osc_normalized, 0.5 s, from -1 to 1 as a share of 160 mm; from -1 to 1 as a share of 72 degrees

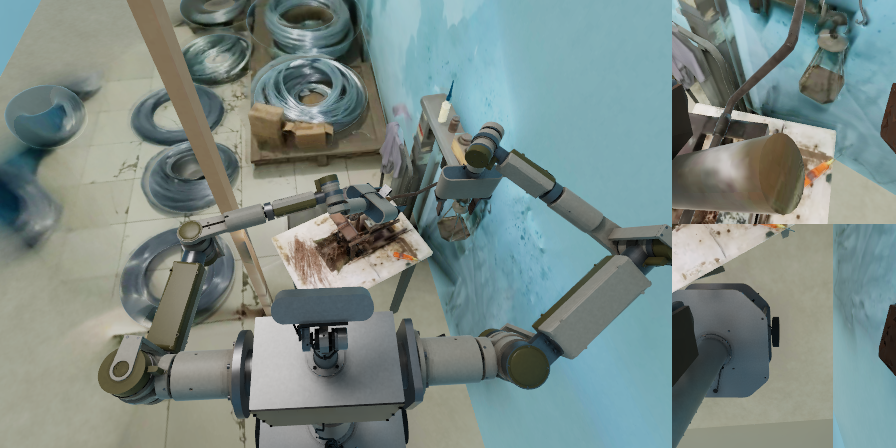R 429 -380 502, 2 0 -100, -1 -100 0, 84. L 554 -231 393, 51 -64 -58, -79 -62 0, 84. Camera -177 -5 1393, 54 -3 -84, -5 -100 0

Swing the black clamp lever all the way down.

[0.000, 0.000, 0.000, 0.000, 0.000, 0.000, -1.00, -0.305, -0.252, -0.503, 0.010, 0.034, -0.069, -1.00]
